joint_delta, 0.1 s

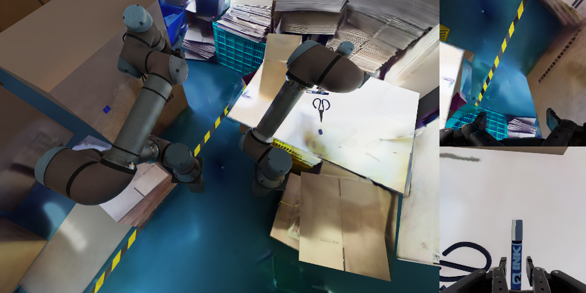R joints 49 -55 88 -123 -89 56, 594 -569 39, -1 1 -100, 99 -11 -1, 32. L joints 71 -125 113 -103 -82 -16, 379 282 416, 46 -1 -89, 0 100 -2, 87. Camera -314 -13 1019, 42 6 -90, 8 -100 -4

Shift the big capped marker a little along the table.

R500455462583500500530 L500500500500500500501
